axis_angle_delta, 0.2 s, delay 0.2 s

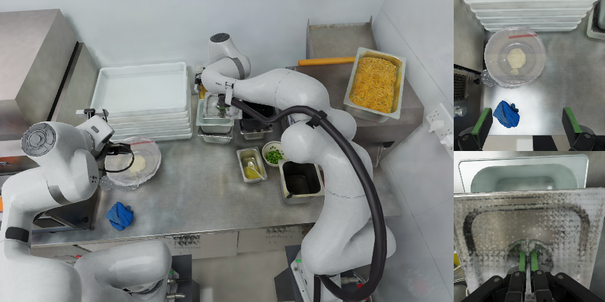R 662 -5 228, -1 0 -100, 99 -11 -1, 9. L 345 376 395, 47 1 -89, 0 -100 -1, 91. Camera -123 23 1099, 53 -3 -85, -8 -100 -2

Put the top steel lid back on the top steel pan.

right position: 0.2 3.5 -1.5; rotation: 0.74 -0.50 0.46 0.2; gripper: 0.0
